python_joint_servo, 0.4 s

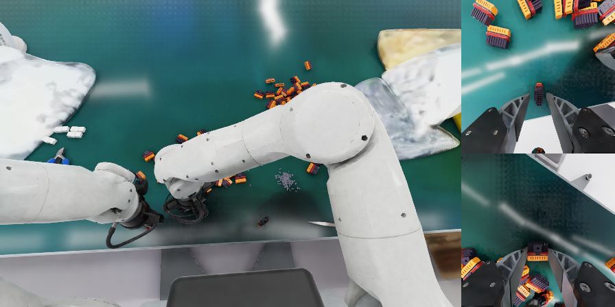R joints -157 98 144 -94 3 -26 47, 299 113 16, 0 0 -100, -49 87 0, 32. L joints 120 62 -88 -135 -148 21 16, 242 248 36, 0 0 -100, -26 -97 0, 30. Camera 85 10 713, 48 -3 -88, -6 -100 0
right.servo_j([-2.740, 1.709, 2.518, -1.641, 0.046, -0.449, 0.812])
right.gripper.move(0.032)
left.servo_j([2.087, 1.077, -1.539, -2.360, -2.586, 0.361, 0.275])
left.gripper.move(0.030)

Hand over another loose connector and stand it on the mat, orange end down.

right.servo_j([-2.721, 1.684, 2.539, -1.633, 0.143, -0.451, 0.837])
right.gripper.move(0.025)
left.servo_j([1.976, 1.016, -1.463, -2.362, -2.579, 0.422, 0.180])
left.gripper.move(0.031)
